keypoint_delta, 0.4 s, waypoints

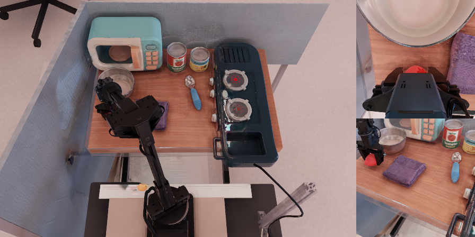R -177 864 489, 0 100 0, 100 0 6, 40. Camera 891, 2 87 49, 100 -2 0

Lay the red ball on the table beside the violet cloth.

R497507497489499497511499500
